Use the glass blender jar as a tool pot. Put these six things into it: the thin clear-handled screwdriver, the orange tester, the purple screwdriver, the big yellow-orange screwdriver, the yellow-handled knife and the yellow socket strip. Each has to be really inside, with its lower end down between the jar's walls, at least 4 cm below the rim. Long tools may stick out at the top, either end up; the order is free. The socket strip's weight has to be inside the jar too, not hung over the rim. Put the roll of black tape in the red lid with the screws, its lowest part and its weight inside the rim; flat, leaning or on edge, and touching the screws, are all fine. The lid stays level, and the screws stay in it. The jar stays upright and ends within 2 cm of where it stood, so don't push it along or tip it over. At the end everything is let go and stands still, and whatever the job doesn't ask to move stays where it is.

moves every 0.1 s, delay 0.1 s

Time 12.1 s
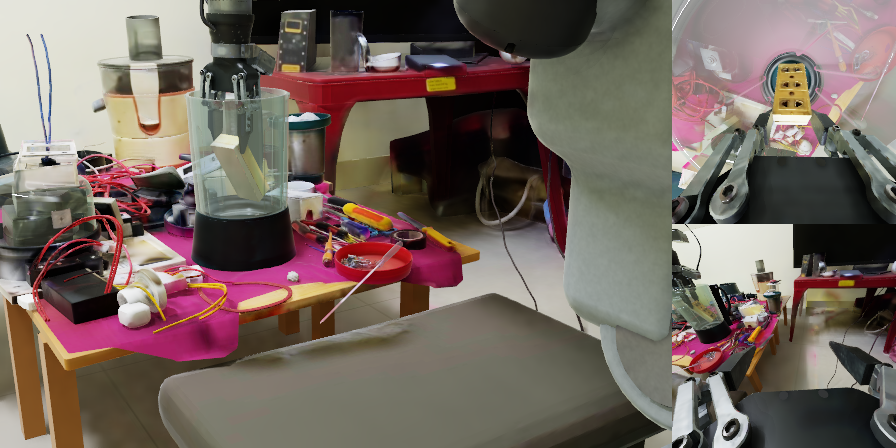C517 R598546553431530566570500572101e688552426 L462558535497600496581500441049e493456456

L499508500499501501490
L499506500
L499503501499501500514
L498500501500500500513
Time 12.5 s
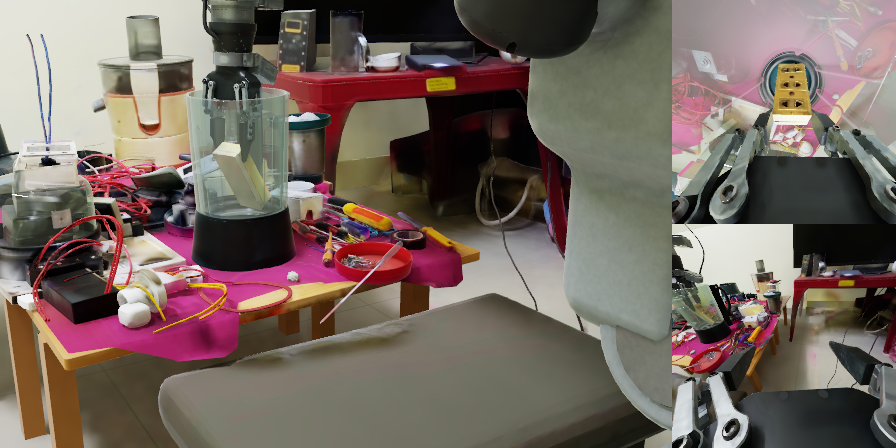C517 R598546553431530566570500572101e688552426 L463560534497600495580500440049e493457457

L498499501500500501511
L500500500
Le496500498
Le496500497
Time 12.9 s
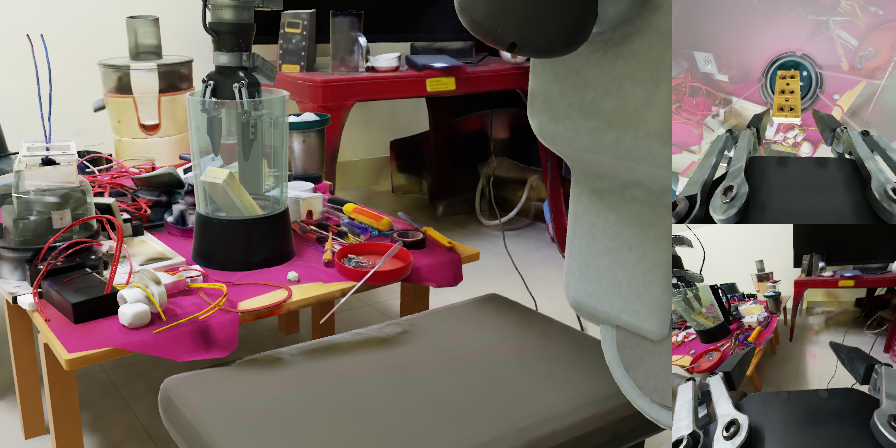C517 R598546553431530566570500572101e688552426 L462560535495600495580501440060e493458457

hold
L501501499
hold
hold
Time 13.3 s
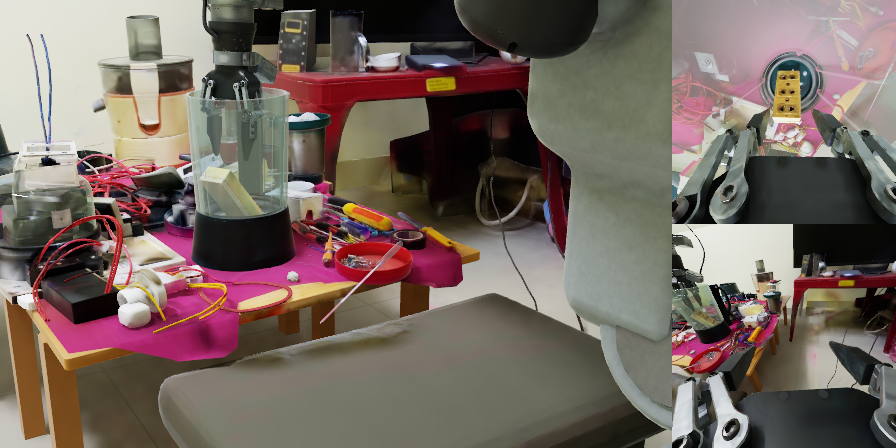C517 R598546553431530566570500572101e688552426 L462560535496600495580501440060e492458457

hold
hold
hold
L500487500
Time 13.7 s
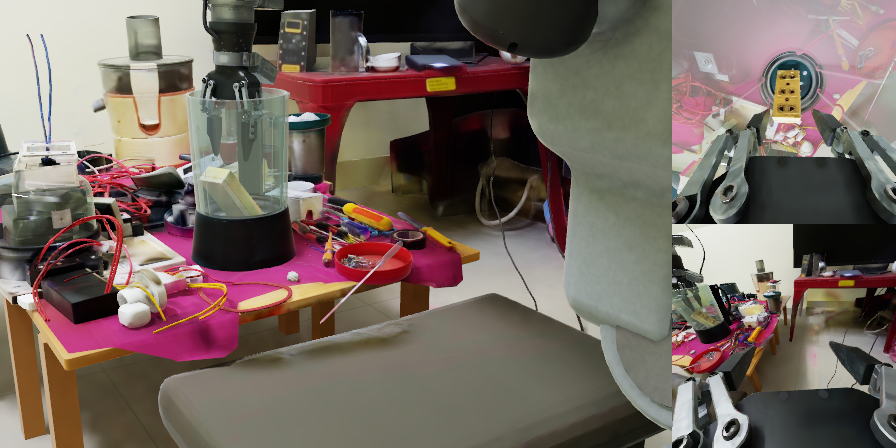C517 R598546553431530566570500572101e688552426 L462560535496600495580501440060e493457456

L500473501
L500454501504507502500
L502445501507513503500
L509446496506517503500
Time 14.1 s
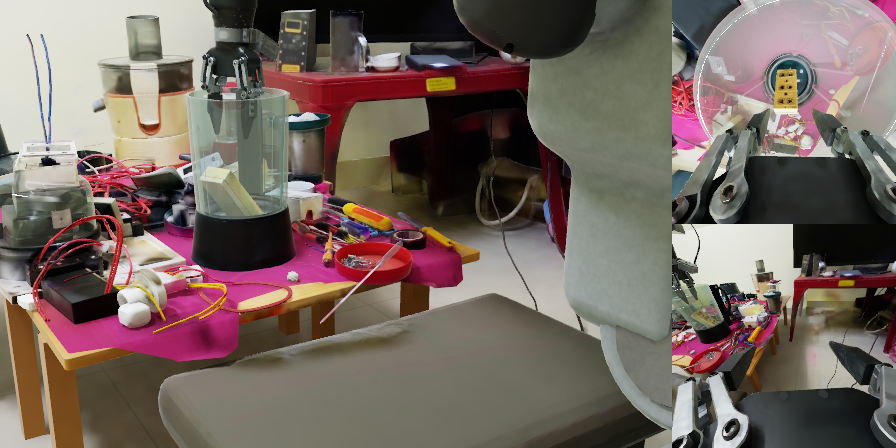C517 R598546553431530566570500572101e688552426 L463548534495600498576502435060e493452453

L513453493505518504500e496465466
L515462492505519504465e492470465
L518466494506519503465
L519476494505519504474
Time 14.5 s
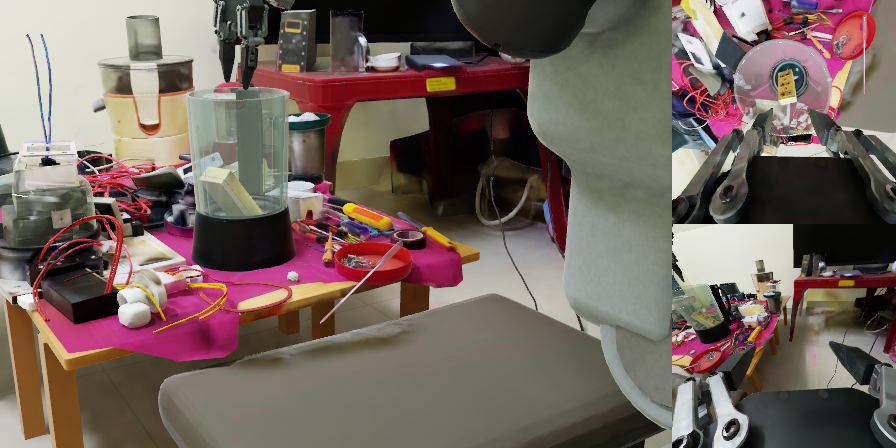C517 R598546553431530566570500572101e688552426 L467529532490599508554513417033e492437439

L517483493504519505492
L517492492504519504500e488490473
L517496492504519504500e483495472
L520501493504519503500
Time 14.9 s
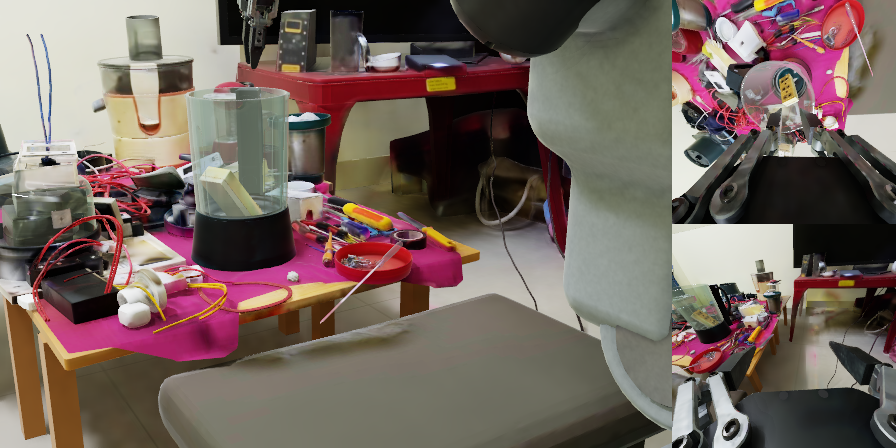C517 R598546553431530566570500572101e688552426 L472525529486597518530521407025e490430429

L521503494504519504500
L518506494504519505500
L518507494504519505500e488500480
L518510493504518504500e486503482
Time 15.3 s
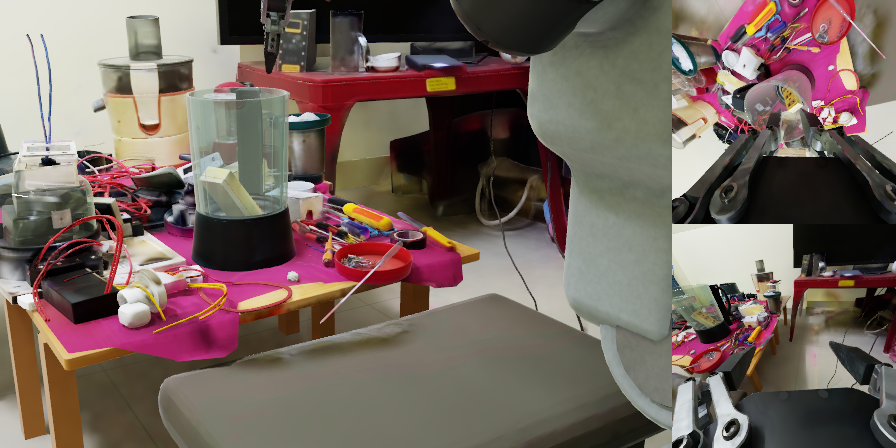C517 R598546553431530566570500572101e688552426 L479527527485595527502528404025e486429421

L519511495504519504500
L518513495504519505500
L516514496504518505500
L513518496503518505500
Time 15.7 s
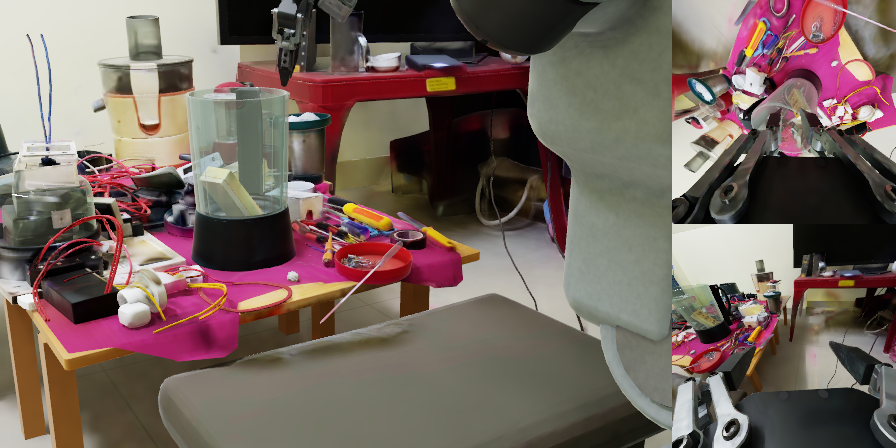C517 R598546553431530566570500572101e688552426 L485531526487592536478532408025e483430416

L511521497503519505500e487509494
L510524498503518505500e485512496
L511526498503518504500
L512527500503519505500
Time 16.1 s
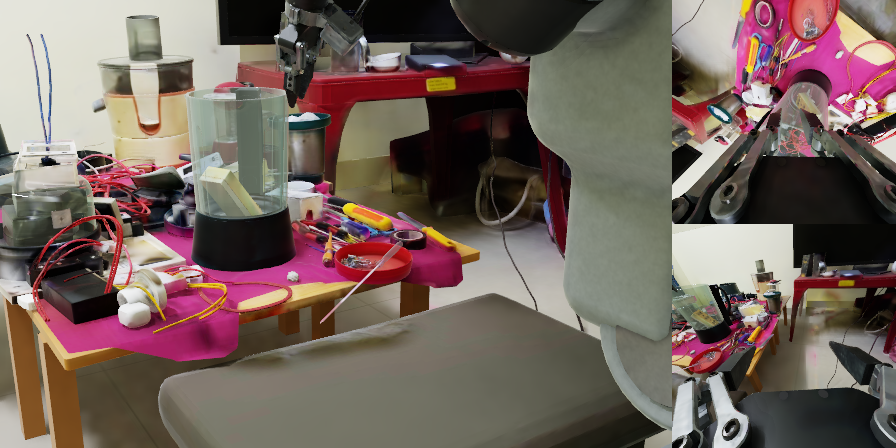C517 R598546553431530566570500572101e688552426 L489539527490589545449534421025e478433414

L508528500502518505500
L508530500502517505500
L506529502502517505500
L506531502502518506500
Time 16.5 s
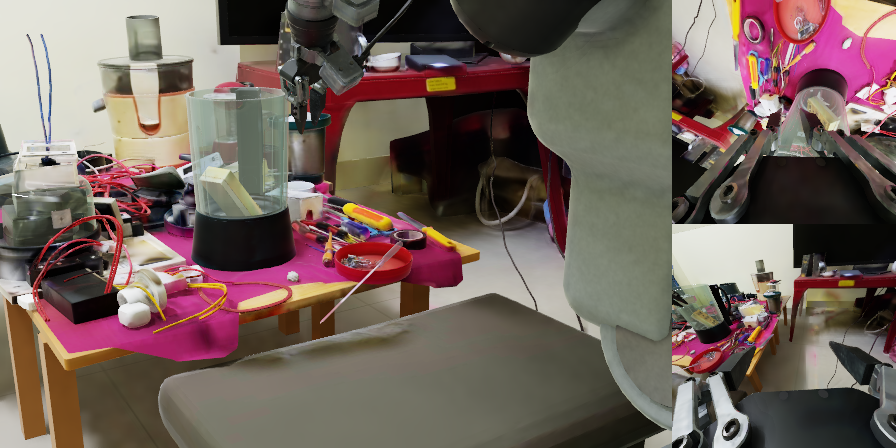C517 R598546553431530566570500572101e688552426 L492550528495586551428532439025e475438416

L505530504502518506500e489518510
L506532504501517506500e489520512
L507530506502517505500
L506529509503518506500
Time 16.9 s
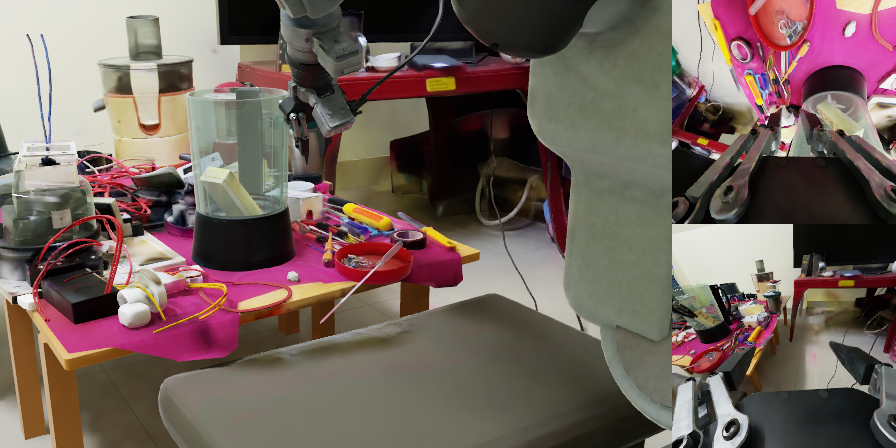C517 R598546553431530566570500572101e688552426 L495561530501584554412526461025e472444421

L503530508502517507500
L502529507502515506500
L501523507502513505500e496515513
L500519506501510504500
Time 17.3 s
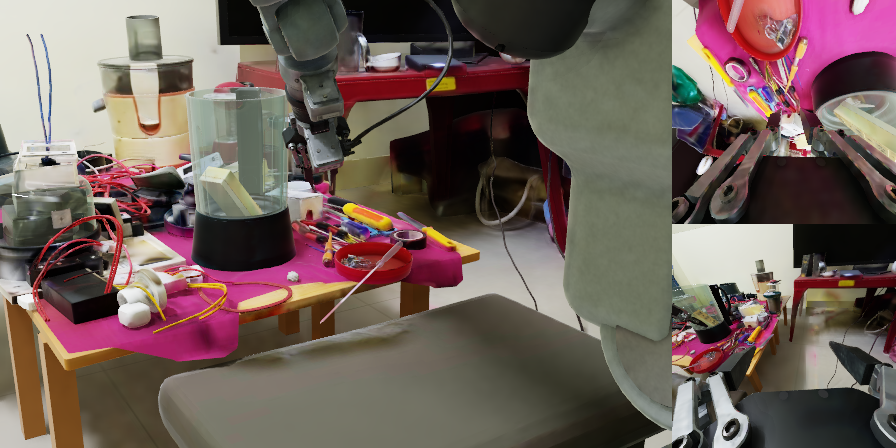C517 R598546553431530566570500572101e688552426 L496571533506582556404519482025e471448426

L500511504500505502500
L499508504500505502500
L499509504501506502500
L498510503501505502500
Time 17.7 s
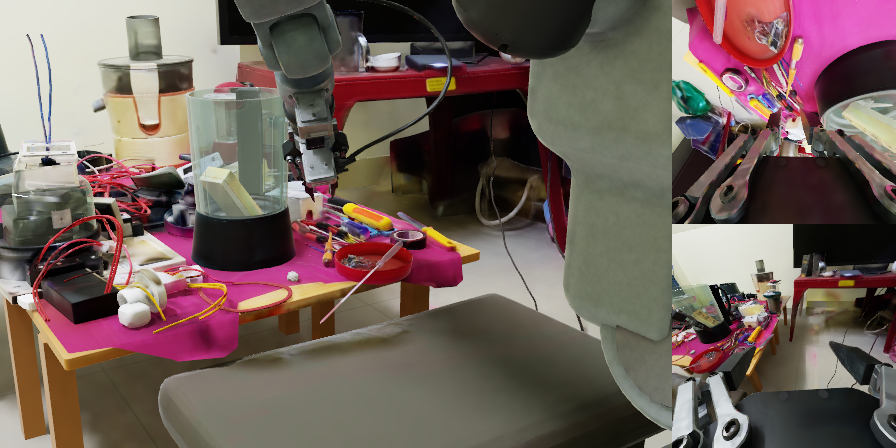C517 R598546553431530566570500572101e688552426 L497576535509582557402516492025e471452429

L499508503500504502500
L500507503500504502500
L499507504501505502500
L499508503501505502500
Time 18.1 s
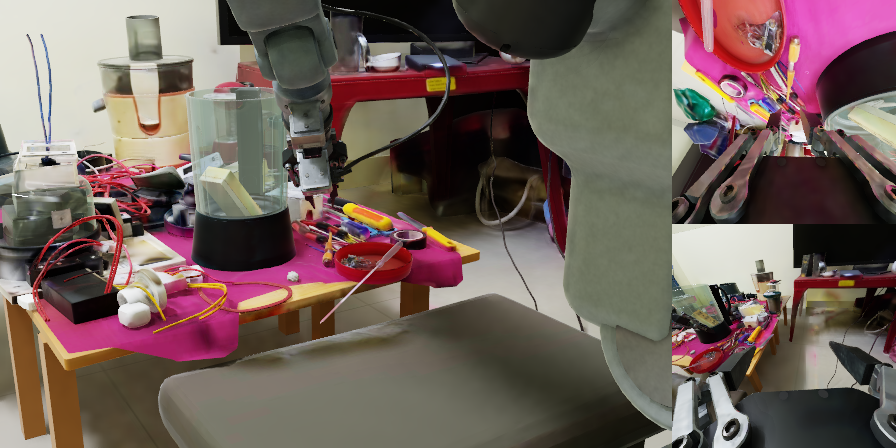C517 R598546553431530566570500572101e688552426 L497579536511582557401513500025e471453431

L498505502
L499502501
hold
hold
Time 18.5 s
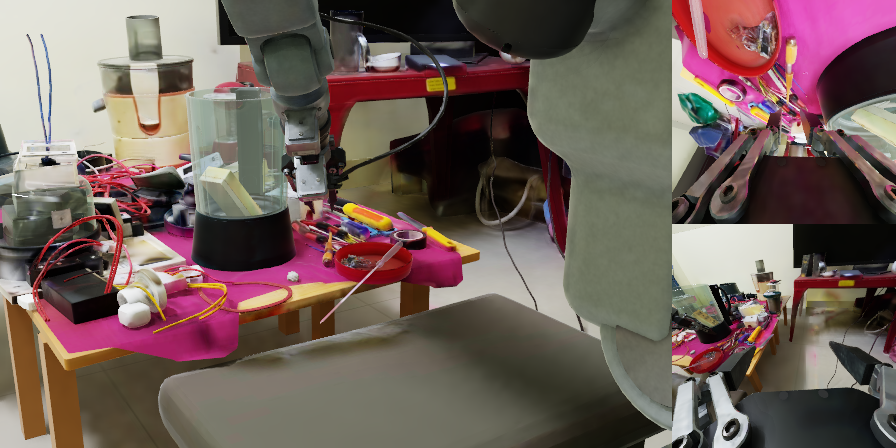C517 R598546553431530566570500572101e688552426 L497580536511582557401512502025e471455433

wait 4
L503515501
L506530501500502499500
L506527499
L502521499
L502519502
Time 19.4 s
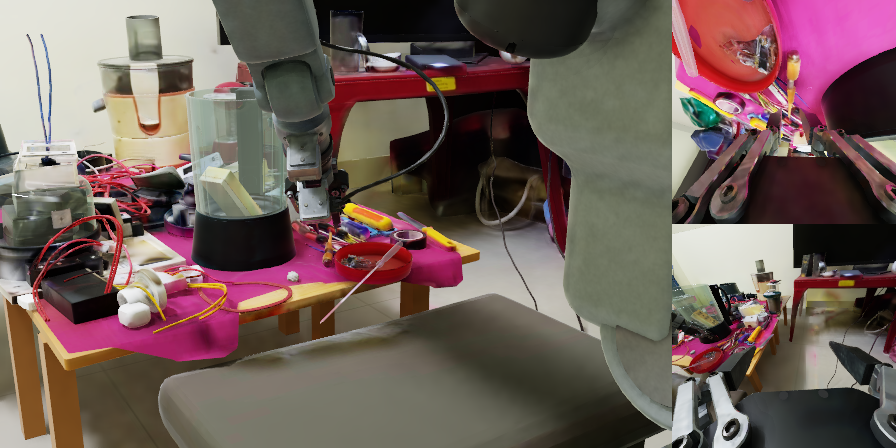C517 R598546553431530566570500572101e688552426 L498589537513582556401513504025e471460436

L502520499
L501516499e496514503
L500509500e496510501
L501505501
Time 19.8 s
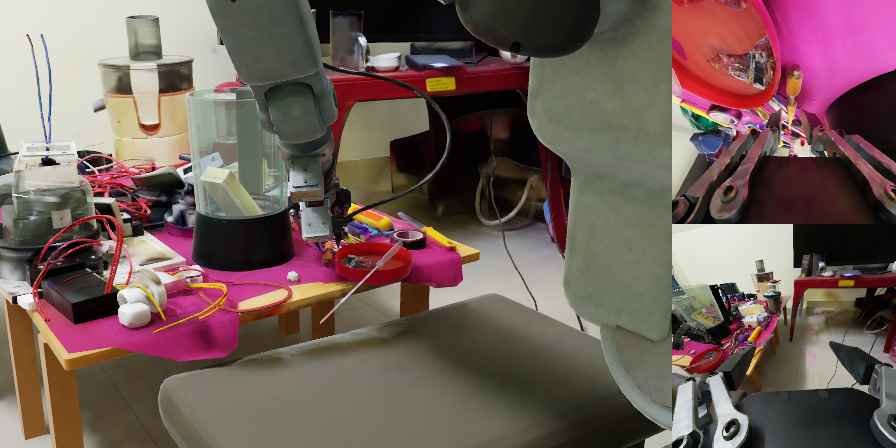C517 R598546553431530566570500572101e688552426 L499596536513582556401513504025e470465439

hold
hold
L499499501501500501475
L500499501501500501475
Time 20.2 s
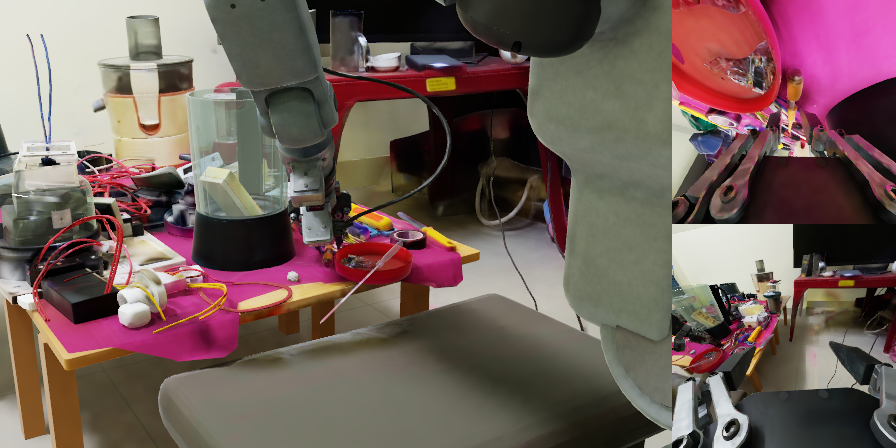C517 R598546553431530566570500572101e688552426 L499597537513581557401513504021e470466439

L501500499500500500484
L501500499500500499490
L501500499500500500490
L500500499500500500490
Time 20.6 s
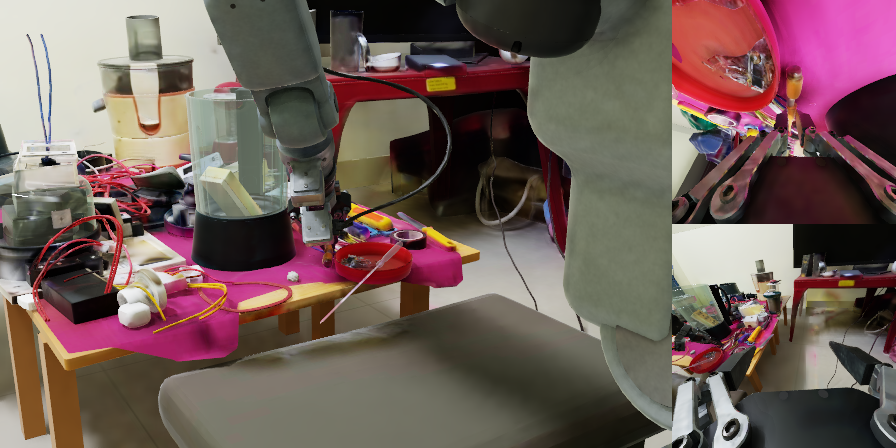C517 R598546553431530566570500572101e688552426 L499597537512581557401512504011e470465439

L498487500
L497474500
L494459502
L495453502
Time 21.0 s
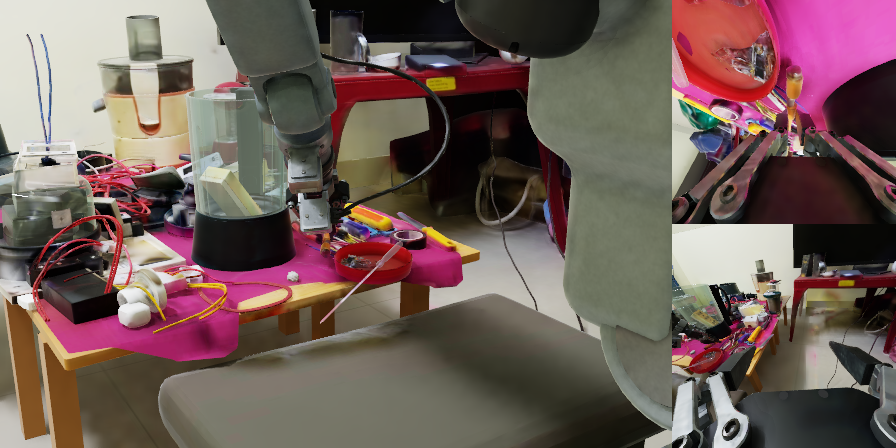C517 R598546553431530566570500572101e688552426 L498589536512582556401512504011e470461436

L497468503
L499487502e497497492
Le496503497
hold
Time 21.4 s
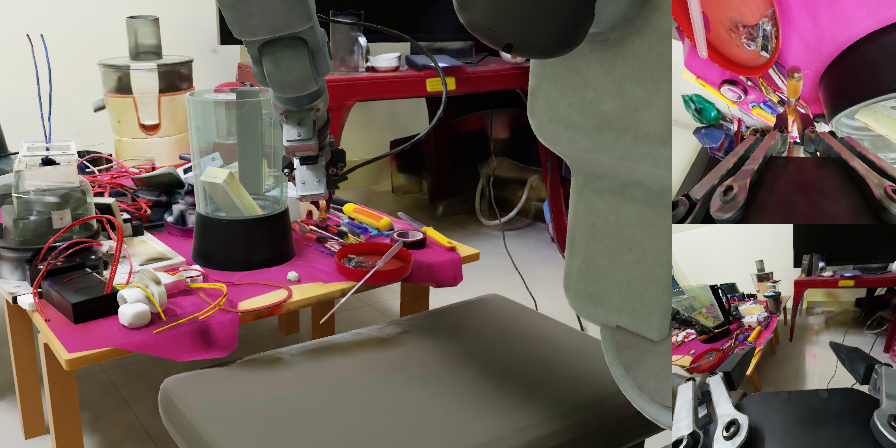C517 R598546553431530566570500572101e688552426 L497581537513581557401513504011e470456431

hold
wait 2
L500487496499504503490
L500475492498509506490
L500459490498513509490
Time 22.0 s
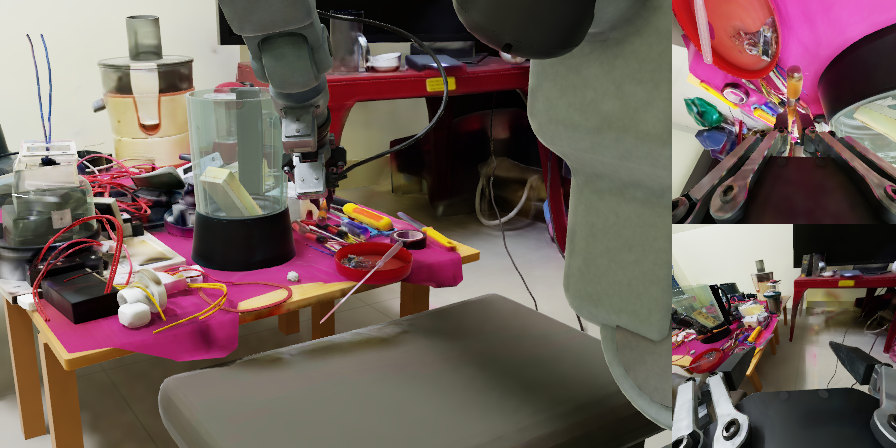C517 R598546553431530566570500572101e688552426 L498578535513582555401510508011e470454430

L499455486498514511490
L499451486498515511490e510469475
L497452486497515511490e510472475
L495450490497515510490
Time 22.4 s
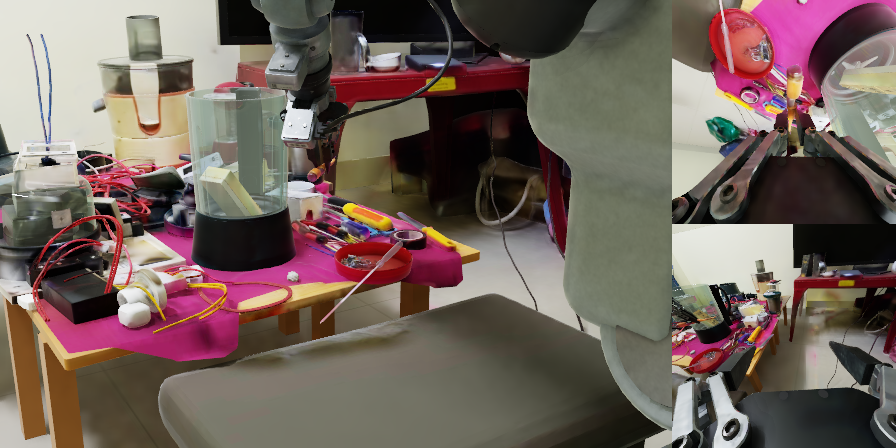C517 R598546553431530566570500572101e688552426 L497559528511587548405495531011e475440421

L495449491498515511490
L490451493498515512490
L488452493497515512490
L481456496497514511490
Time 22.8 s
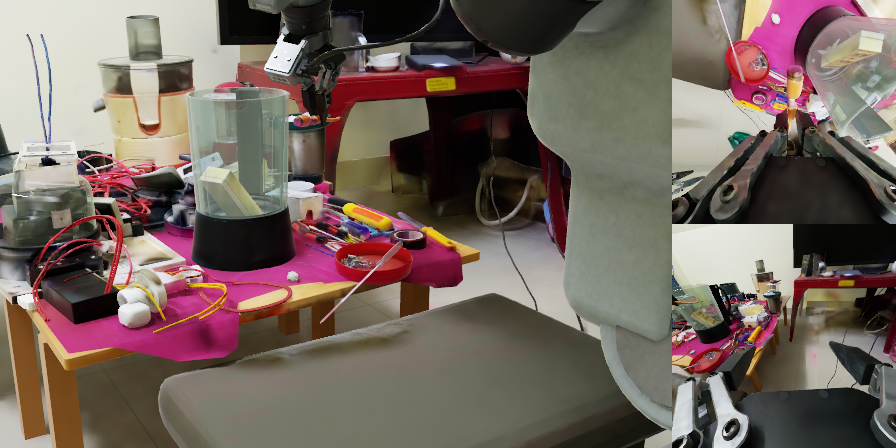C517 R598546553431530566570500572101e688552426 L496543524508590542415484550011e481431414

L475458499498513511490e527477494
L465465503498513512490e524482501
L458469506497513513490
L458477508497511511490
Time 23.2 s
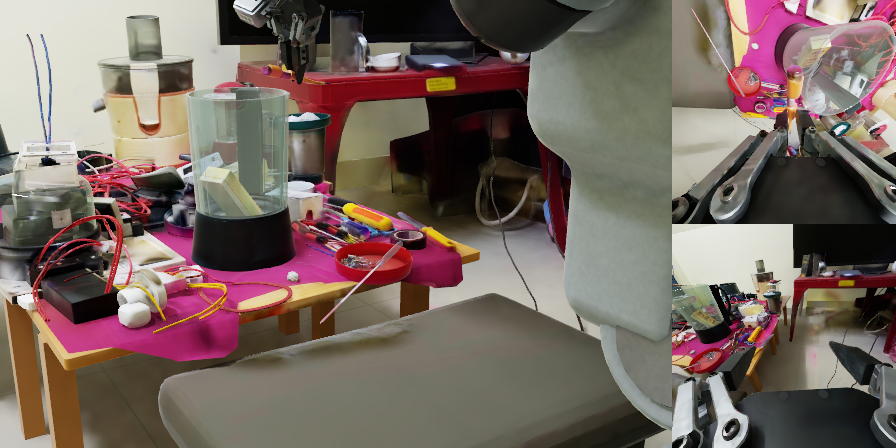C517 R598546553431530566570500572101e688552426 L486529523501593536431475568011e489424412

L461480510498511510490
L469487507498508508490
L468489507498509508490e495506509
L466490508497512509490e493509511
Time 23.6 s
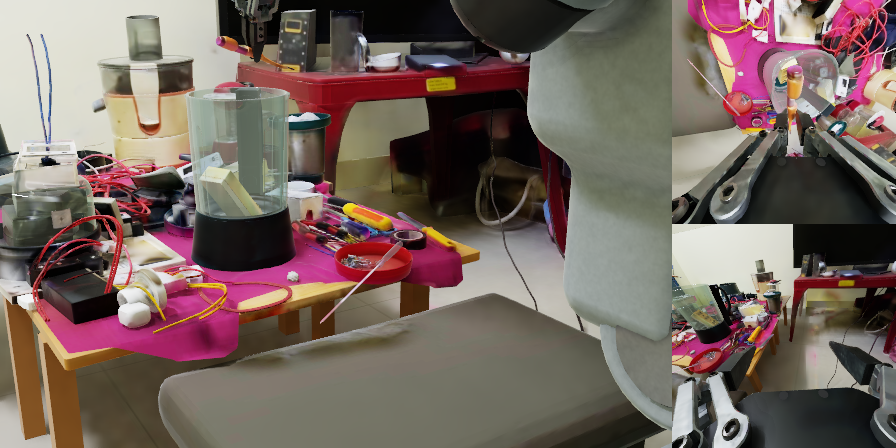C517 R598546553431530566570500572101e688552426 L472522526494594533447469579011e492423416

L474491508498508506490
L479498510497508507490
L479505510495512510490
L484518511494514511490e497512521
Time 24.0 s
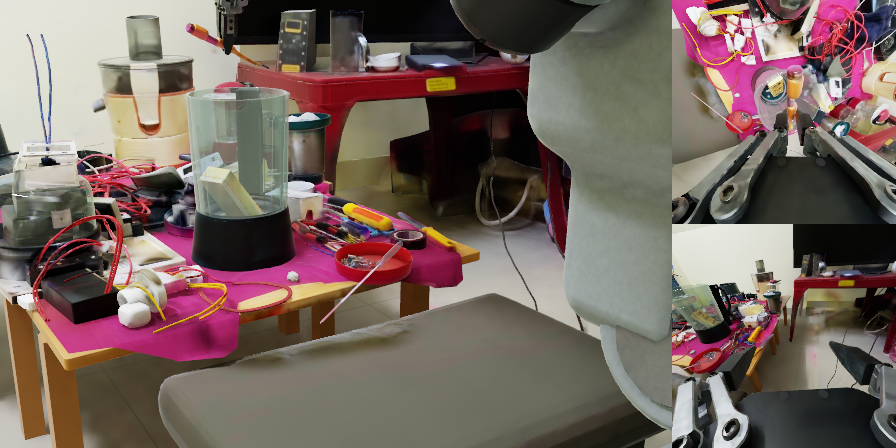C517 R598546553431530566570500572101e688552426 L461521529487595529466468589011e490427422

L491525512494514511490e496515521
L503533512494514509490
L505534513494513509490
L504524508495508506490
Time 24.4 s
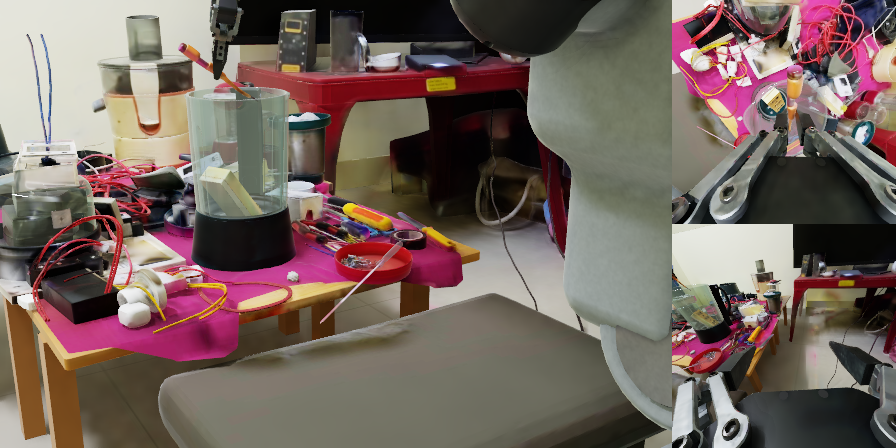C517 R598546553431530566570500572101e688552426 L459533534478594525489473596011e490432431

L502525507495508505490e493516514
L499527509496511507490e490519515
L505528508496509504490
L505529508496509504490
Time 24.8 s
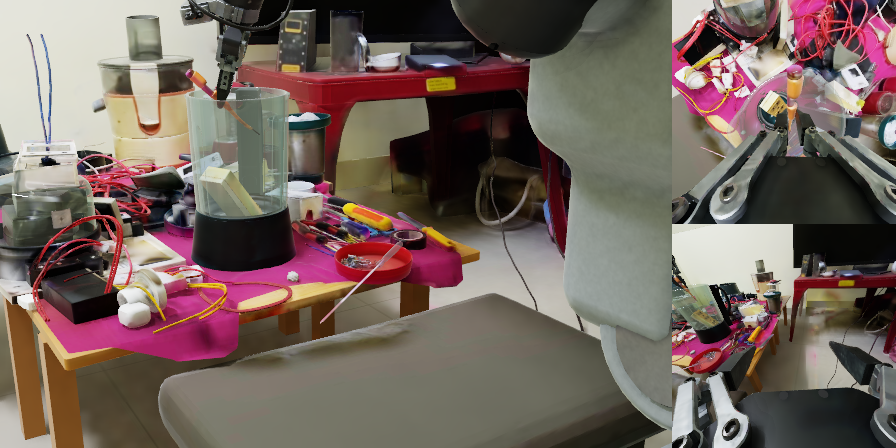C517 R598546553431530566570500572101e688552426 L460543536473594521503479598011e489437438

L501530510496510505490
L500533508495510505490e490524515
L499519505497506503490e486519506
L502516504499504500490
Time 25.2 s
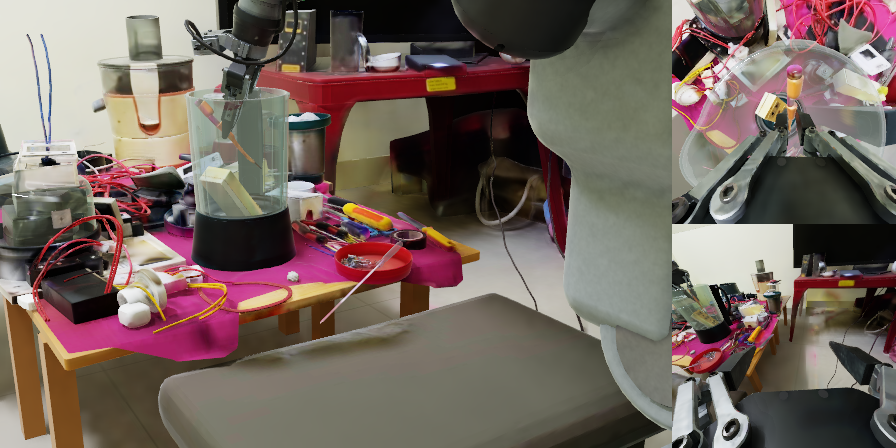C517 R598546553431530566570500572101e688552426 L460553539470593520517485597011e489443443

L499514504499505502490
L499517502498505502490
L500514502498504502490
L499511502499503501490
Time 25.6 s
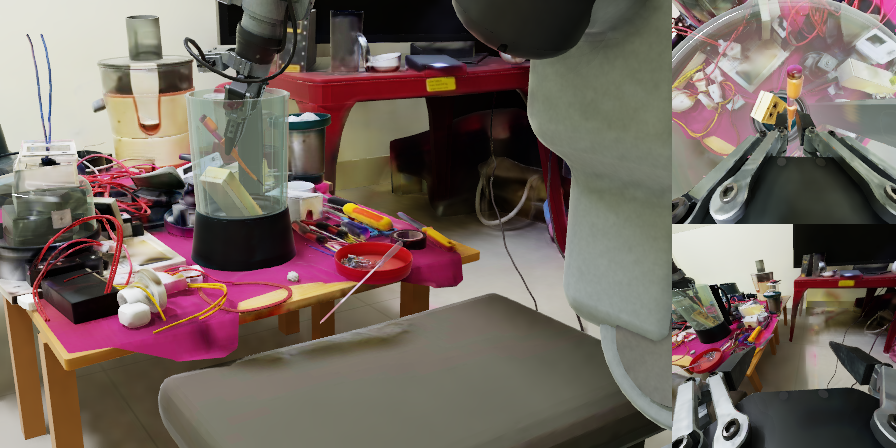C517 R598546553431530566570500572101e688552426 L461559540470593520523487596011e487447445

L498509502e497507503
L497507501499502501490
L499507501
L499506502500502501490
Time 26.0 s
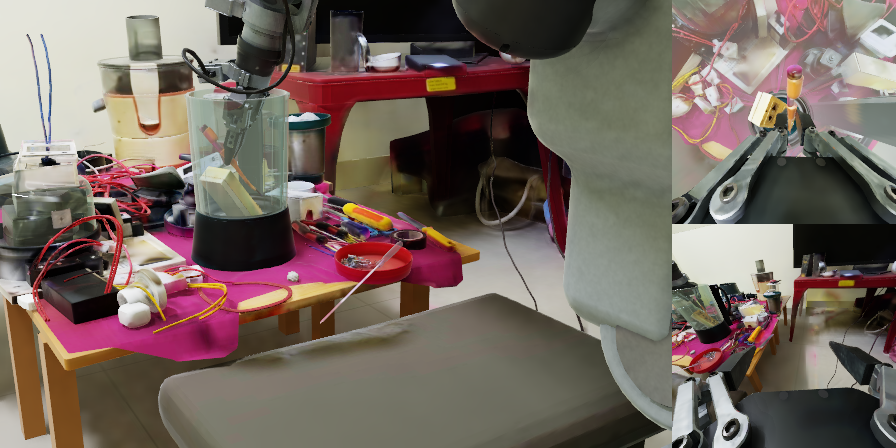C517 R598546553431530566570500572101e688552426 L461563541469593520527489596011e487449447

L499507502500502501490
L499504500499501501514
L500502500499501501513
L499500501500500501511
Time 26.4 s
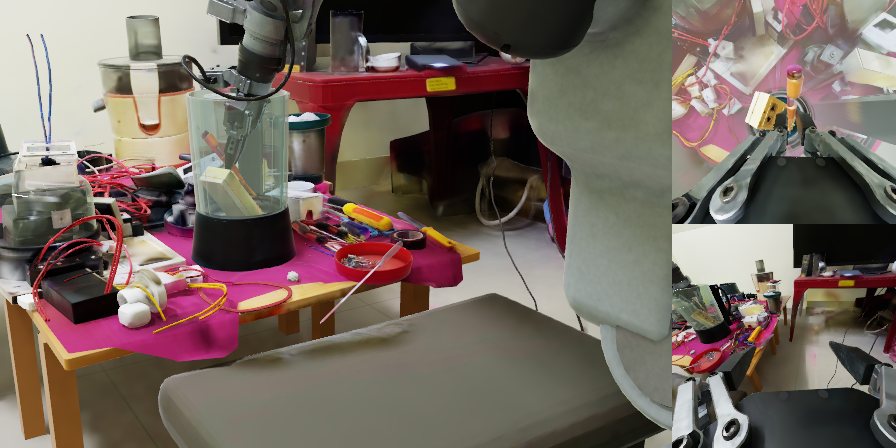C517 R598546553431530566570500572101e688552426 L461565541469593520529489595020e487450447

hold
hold
hold
hold
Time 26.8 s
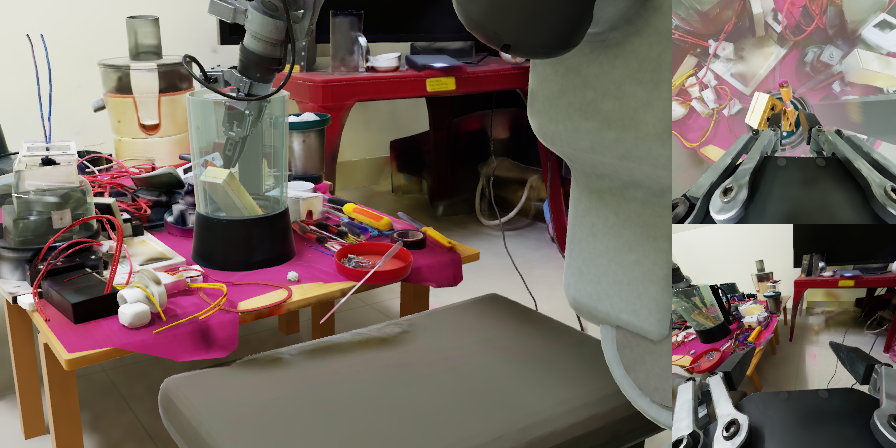C517 R598546553431530566570500572101e688552426 L460565541468593520529489595023e487449447

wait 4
L503486498
L505473496
L512457497502496497500
L518450498505492495500
L521446501507488494500
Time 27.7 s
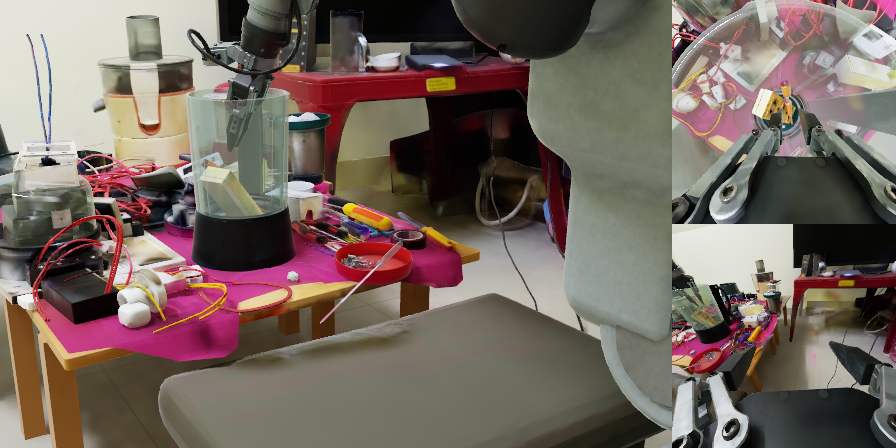C517 R598546553431530566570500572101e688552426 L464551540470593521522486596023e488444443

L524448500507486492500
L524453501508486491500e491489479
L523457501508486492500e489493480
L525467502508486491511
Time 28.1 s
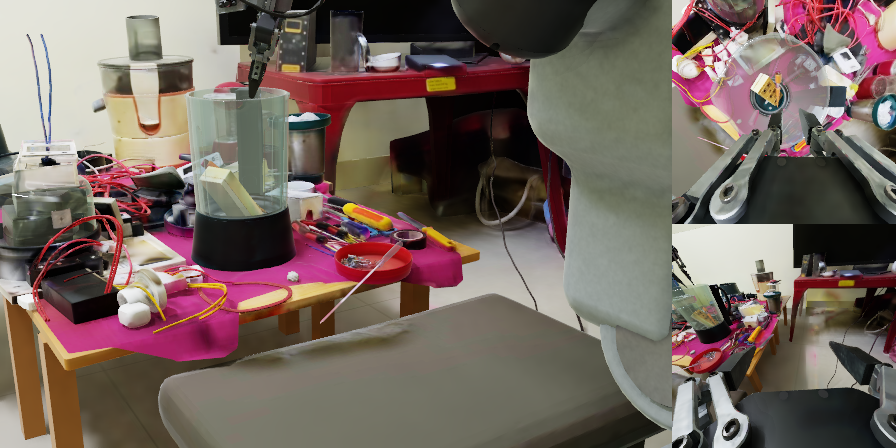C517 R598546553431530566570500572101e688552426 L472533540475594525499474597023e487437435

L526473503508486491511
L522484502507485491508
L522493502507485491500
L522503502507486492500e488507493
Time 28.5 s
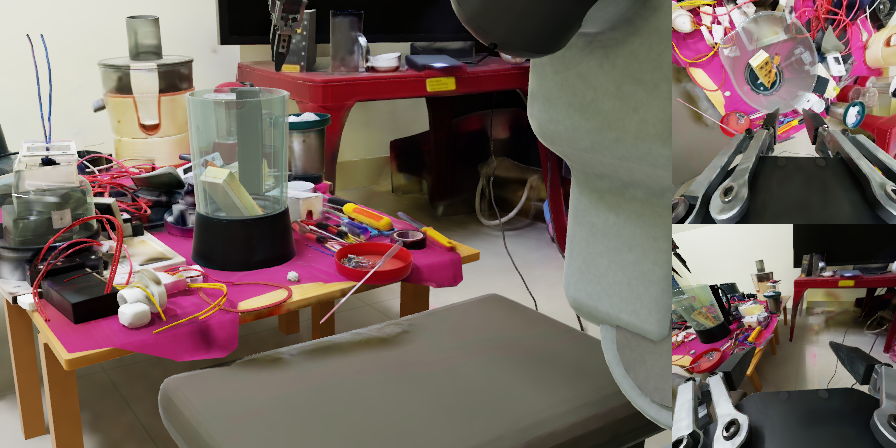C517 R598546553431530566570500572101e688552426 L480526542480593530477466591033e485436431

L521508501507486492500e487509494
L522516501507486490500
L520518501507486491500
L519522500506485491500e491509500
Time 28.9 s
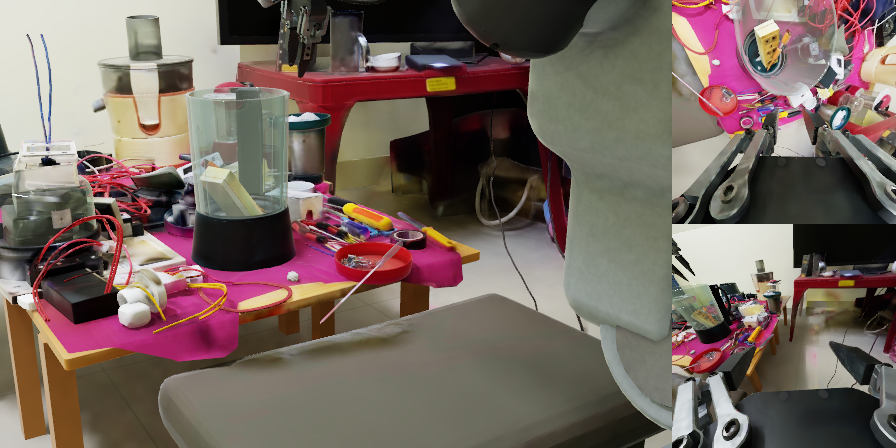C517 R598546553431530566570500572101e688552426 L488530544484591537450460577033e481439430

L519523501506486491500e502500502
L513524500505485492500
L511525499505485493500
L511526501505485493500e504501507
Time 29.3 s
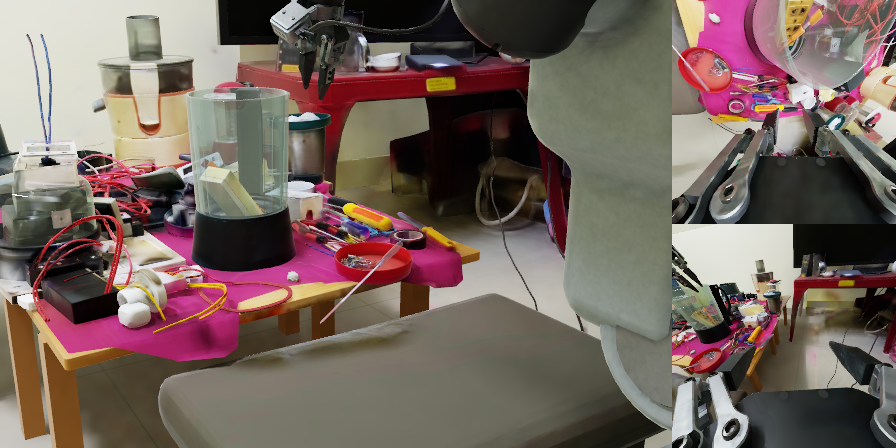C517 R598546553431530566570500572101e688552426 L494538545487589543429461559033e480442431

L512529499504485493500e502505509
L511528501504485493500
L512528501504484492500
L514526502504484492500e508504514
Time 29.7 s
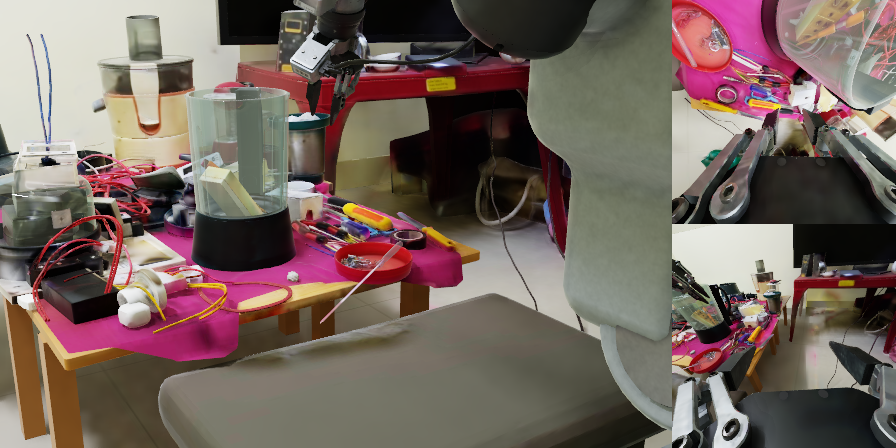C517 R598546553431530566570500572101e688552426 L498549546486588546414466538033e481444435

L514525502503484493500e513500516
L510523502502484494500
L510524503502483493500
L511523504502483493500
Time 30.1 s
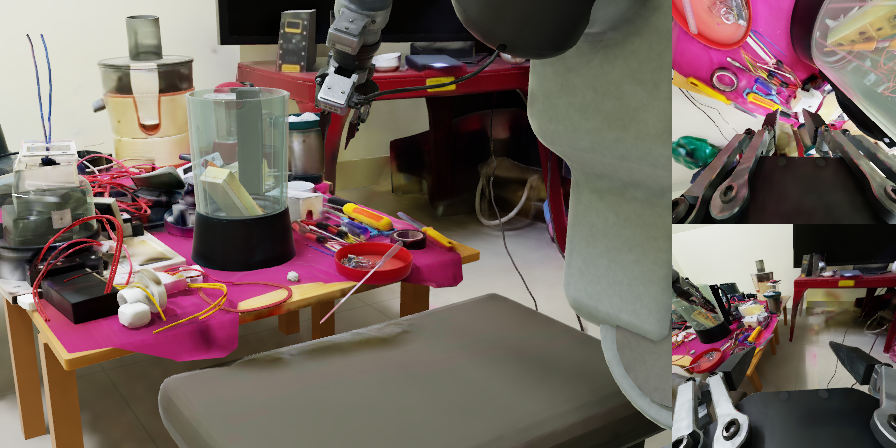C517 R598546553431530566570500572101e688552426 L502559547483588545404475513033e483448441

L512521505503484493500
L511520505502483493500
L512521505501483493500
L513519506502483493500e493532514
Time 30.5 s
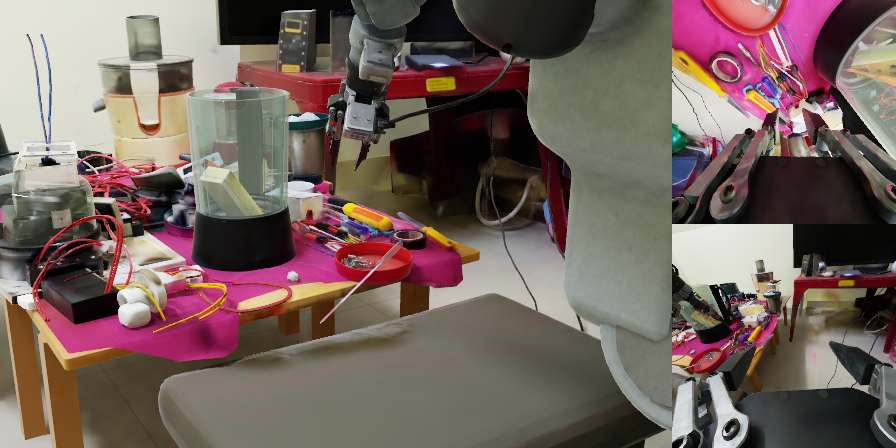C517 R598546553431530566570500572101e688552426 L506568549481588543402484489033e484455447

L511519505502483493500e489537512
L509513503501490494500
L508509504500491495500
L507508504501489495500
